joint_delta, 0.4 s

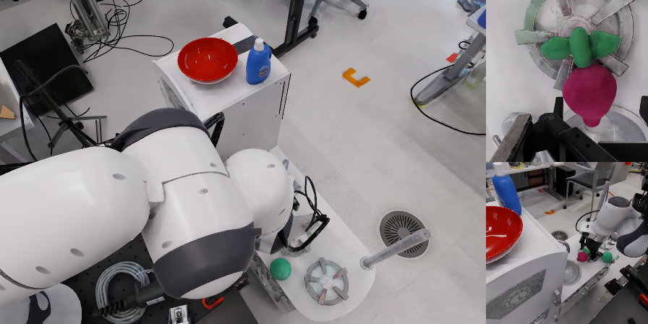R joints -11 77 3 -95 -49 180 -46, 565 8 72, 15 3 -99, -99 8 -15, 76. Camera 308 -209 1034, 25 41 -88, 85 -52 0

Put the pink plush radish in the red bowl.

R499561506575506491489499
